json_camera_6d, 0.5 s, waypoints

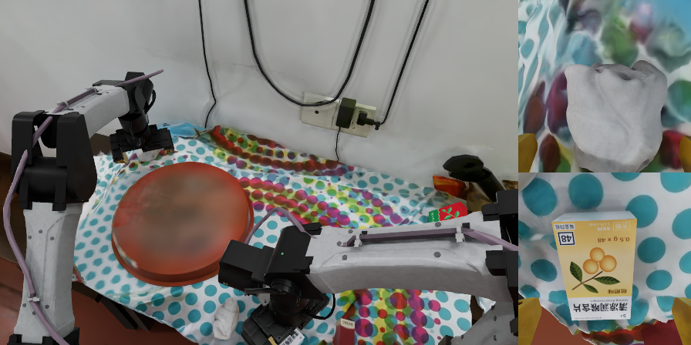R 44 270 587, 0 67 74, 74 -49 45, 89. L -305 -49 899, -12 46 88, 94 -23 24, 94. Camera 674, 0 -66 -75
{"right": {"position": [0.044, 0.270, 0.587], "rotation": [-0.669, -0.549, 0.502, 0.744, -0.494, 0.451], "gripper": 0.089}, "left": {"position": [-0.305, -0.049, 0.899], "rotation": [-0.315, -0.860, 0.402, 0.942, -0.231, 0.243], "gripper": 0.094}}

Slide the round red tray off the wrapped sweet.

{"right": {"position": [0.043, 0.213, 0.590], "rotation": [-0.346, -0.793, 0.502, 0.905, -0.141, 0.401], "gripper": 0.090}, "left": {"position": [-0.299, -0.061, 0.813], "rotation": [-0.470, -0.816, 0.336, 0.881, -0.415, 0.226], "gripper": 0.094}}
